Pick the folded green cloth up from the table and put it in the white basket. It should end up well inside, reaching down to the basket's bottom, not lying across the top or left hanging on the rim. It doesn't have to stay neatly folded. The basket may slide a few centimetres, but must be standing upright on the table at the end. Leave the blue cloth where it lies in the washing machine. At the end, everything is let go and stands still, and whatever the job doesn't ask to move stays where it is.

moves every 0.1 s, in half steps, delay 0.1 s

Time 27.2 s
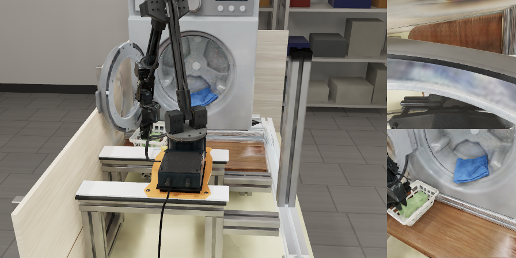C523 R465630532500600502520498598009

R502504495
R504504495
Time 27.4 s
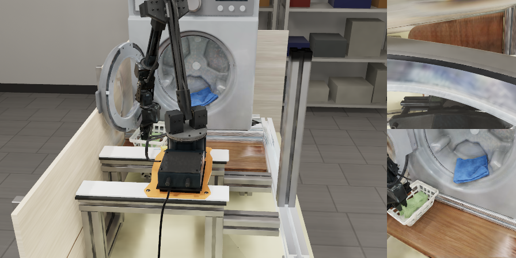C523 R466630532500600502520498598009

R504506495
R502504495
R502502495
hold
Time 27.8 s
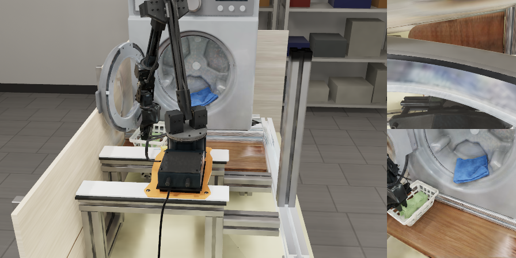C523 R466631532500600501520499598009

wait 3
R499500502500502500514
R500500500500502500513
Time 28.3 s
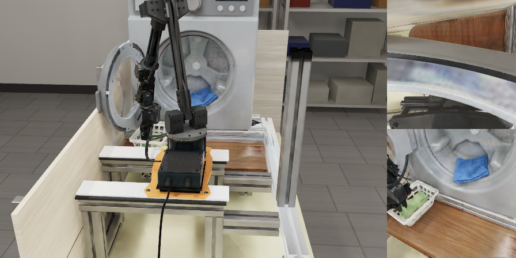C523 R466631532500600501520499598009

R501500498500500500510
hold
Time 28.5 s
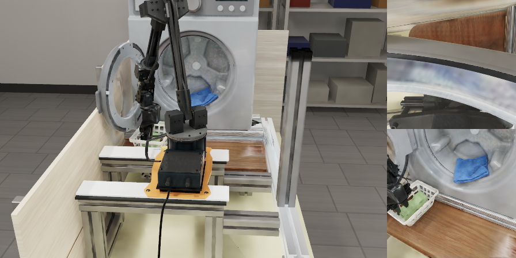C523 R466631532500600501520499598020

hold
hold
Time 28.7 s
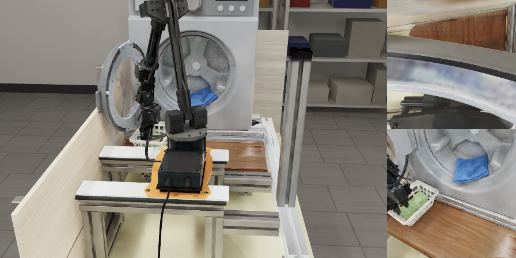C523 R466631532500600501520499598020

hold
R504460502
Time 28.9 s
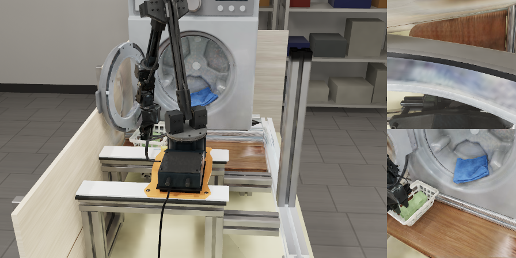C523 R466631532500600501520499598020

R504420500
R528400495504500502514
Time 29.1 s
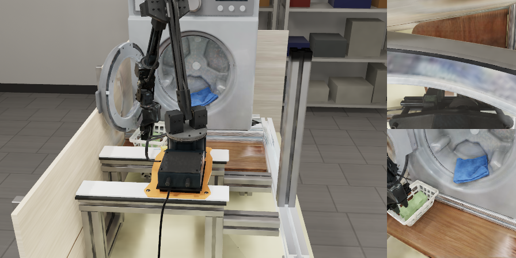C523 R466627531501600499520501598020

R552398490504500502514
R540440493504502500508
